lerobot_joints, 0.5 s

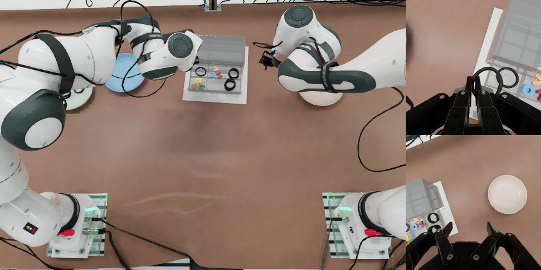R joints 20 10 12 -124 -18 138 71, 504 -241 165, 17 -10 -98, -44 -90 1, 88. L joints -30 27 -8 -109 41 146 -84, 564 127 125, 42 8 -91, 22 -98 1, 7. Camera -44 20 1046, 32 3 -95, 0 -100 -3
{"right_j1.pos": 20.1, "right_j2.pos": 10.3, "right_j3.pos": 12.3, "right_j4.pos": -123.7, "right_j5.pos": -17.8, "right_j6.pos": 137.6, "right_j7.pos": 71.0, "right_grip.pos": 100, "left_j1.pos": -30.3, "left_j2.pos": 27.3, "left_j3.pos": -8.4, "left_j4.pos": -109.3, "left_j5.pos": 41.2, "left_j6.pos": 145.6, "left_j7.pos": -84.2, "left_grip.pos": 8}

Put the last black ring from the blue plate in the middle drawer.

{"right_j1.pos": 19.3, "right_j2.pos": 8.0, "right_j3.pos": 12.8, "right_j4.pos": -126.1, "right_j5.pos": -14.7, "right_j6.pos": 137.8, "right_j7.pos": 67.6, "right_grip.pos": 100, "left_j1.pos": -30.9, "left_j2.pos": 33.3, "left_j3.pos": -10.7, "left_j4.pos": -101.0, "left_j5.pos": 38.3, "left_j6.pos": 141.9, "left_j7.pos": -79.1, "left_grip.pos": 0}
